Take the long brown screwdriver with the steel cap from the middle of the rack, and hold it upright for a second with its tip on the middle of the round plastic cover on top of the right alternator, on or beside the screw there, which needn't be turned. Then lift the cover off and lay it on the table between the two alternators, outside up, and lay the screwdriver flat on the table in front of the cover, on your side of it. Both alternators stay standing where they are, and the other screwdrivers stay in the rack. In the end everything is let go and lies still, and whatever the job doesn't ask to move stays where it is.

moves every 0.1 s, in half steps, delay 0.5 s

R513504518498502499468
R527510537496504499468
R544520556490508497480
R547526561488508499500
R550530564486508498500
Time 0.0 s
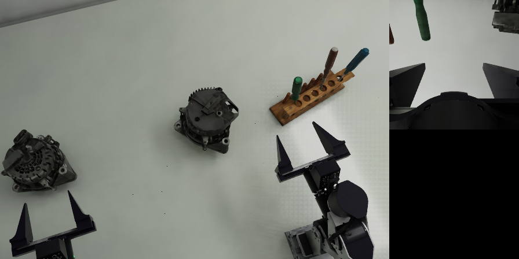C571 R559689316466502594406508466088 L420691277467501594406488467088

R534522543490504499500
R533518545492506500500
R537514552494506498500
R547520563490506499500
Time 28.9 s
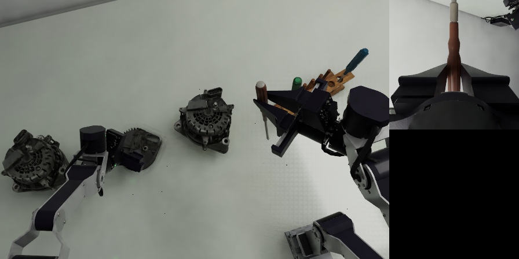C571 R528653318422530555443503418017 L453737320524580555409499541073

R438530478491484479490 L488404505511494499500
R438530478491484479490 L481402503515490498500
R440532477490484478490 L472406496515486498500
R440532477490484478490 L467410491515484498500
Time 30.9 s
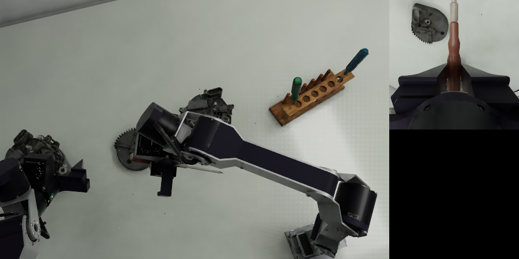C571 R475688295454589506493503400017 L426693297505571571400499508073

R477556477499490483490 L457482463508488502500
R480554482500490485490 L465486471506488502500
R479556479502488484490 L472486475506492502500
R470568473502486480490 L470486473506492502500
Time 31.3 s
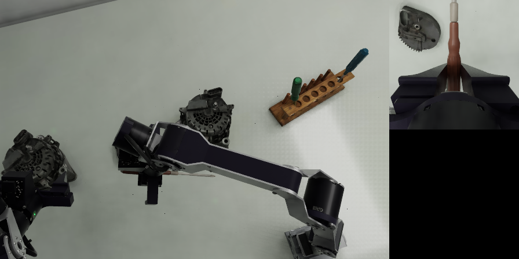C571 R469698291464593502500503400017 L418690289502568573400500502073

R480556476501490484490 L478488481506494502500
R481556480500492485490 L486490492
R478556481502490484490 L494492498
R472568475501486482490 L498492501
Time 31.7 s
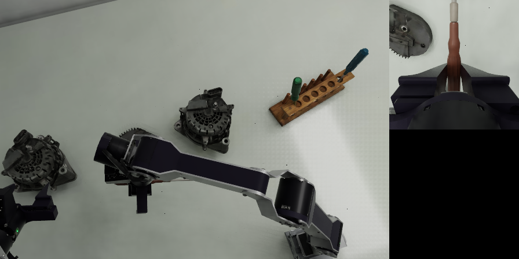C571 R464708288474597500508502400017 L411689282497566575400500496073

R480556476501490484490 L499492502
R482556482502492486490 L499492502
R481552486501492488490 L499494502
R480554482501492488490 L500496500
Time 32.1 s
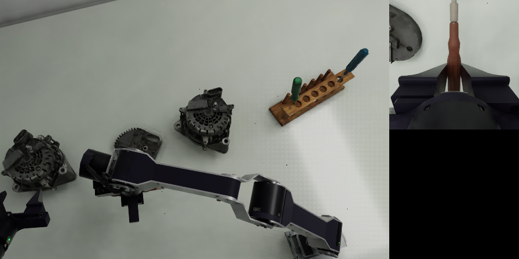C571 R460719284484599500514502401017 L408688279495565576400501493073

R490544485501494490490
R494536490500496494490
R497528497
R499528498
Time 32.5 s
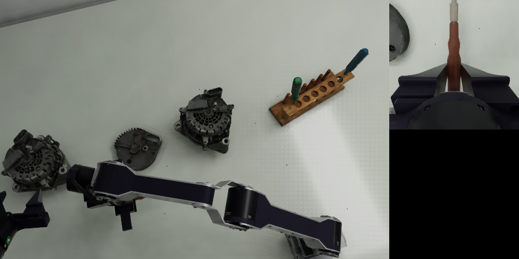C571 R456729280494600500520501402017 L408688279495565576400501493073

R501526498
R503524497
R505524497
R505524497
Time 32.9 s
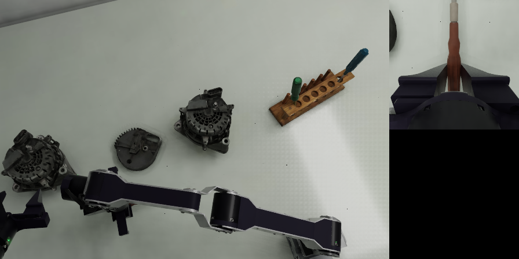C571 R454737278499600500523500403017 L408688279495565576400500493073

R505524497
R505524497
R505520497
R505514497
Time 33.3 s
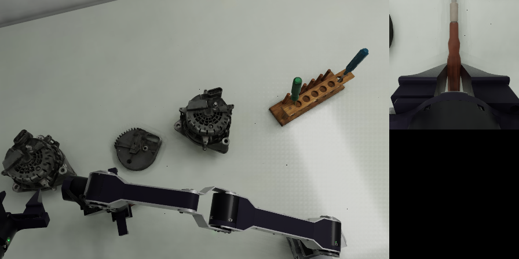C571 R453740278499600500523500403017 L408687279495565576400500493073

R505508497
R503506497
R502506499
R502504499
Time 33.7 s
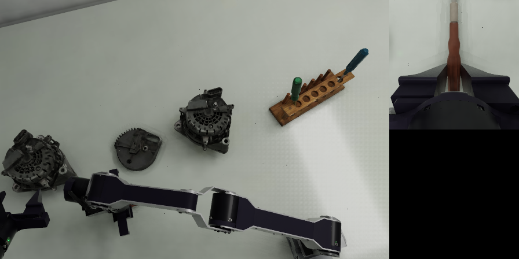C571 R453744278499600500523500403017 L408687279495565576400500493073

R503504497
hold
hold
hold
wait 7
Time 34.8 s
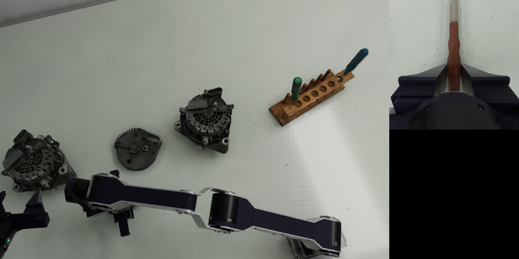C571 R454745278500600500524500403017 L408687279495565576400500493073

hold
R500500500500498500533
R500500500500498500533
R500500500500500500527
R500500500500500500508
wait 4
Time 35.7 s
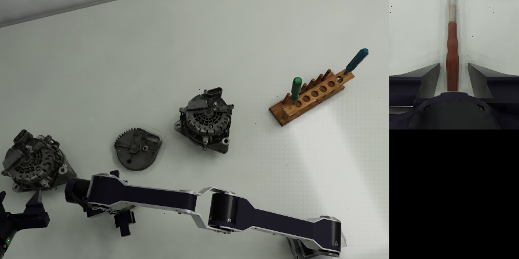C571 R454745278500600500524500403045 L408687279495565576400500493073

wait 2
R500476500
R500452500
R502414501499506510500
R504388501498512520500
R515384500498520530500
R520400502496522534500
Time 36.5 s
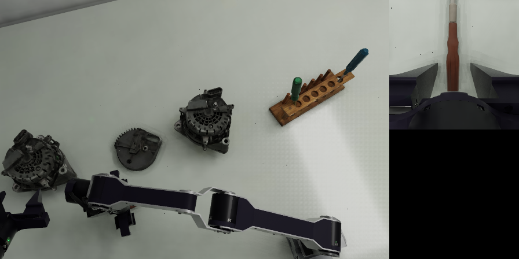C571 R454745278501600500524499403049 L408687279495565576400500493073

R534420504494524529500
R536426504494526529500
R530442504495520524500
R522452502496514520500
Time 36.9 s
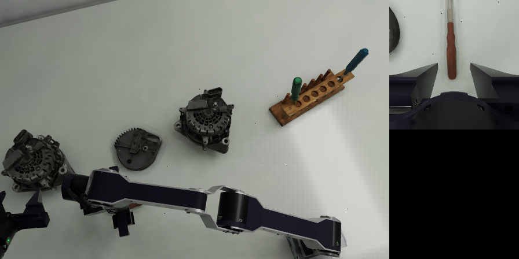C571 R454729277493600500520501402049 L408687279495565576400500493073

R512476503497508510500
R507496504
R503504505
R501504504
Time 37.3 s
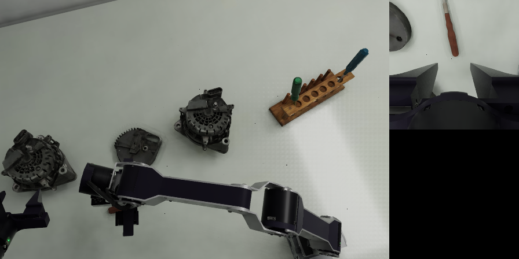C571 R458711277471596500504501400049 L408687279495565576400500493073

R501502504
R500502506
R498502506
R499500504
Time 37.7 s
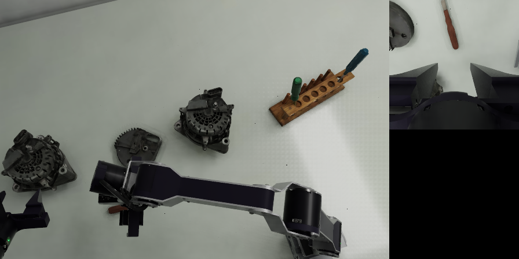C571 R460706276465594500501501400049 L408687279495565576400500493073

hold
hold
hold
hold
hold
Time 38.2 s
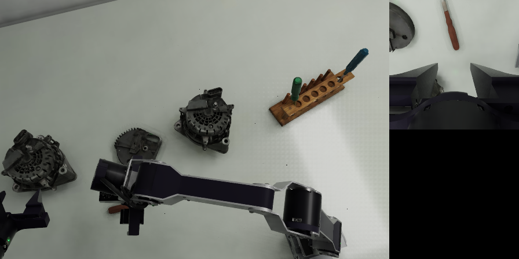C571 R461707277465594500500500400049 L408687279495565576400500493073

hold
hold
hold
hold
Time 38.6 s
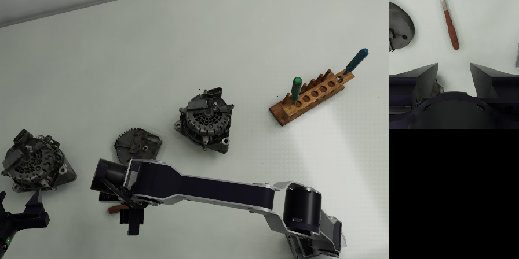C571 R461707277465594500500500400049 L408687279495565576400500493073

hold
hold
hold
hold
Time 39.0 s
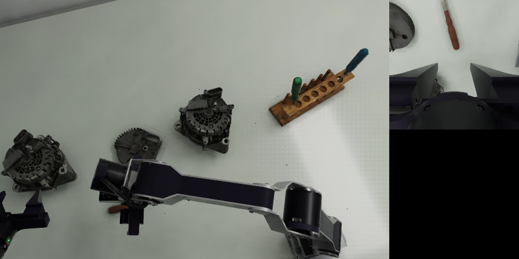C571 R461707277465594500500500400049 L408687279495565576400500493073

done
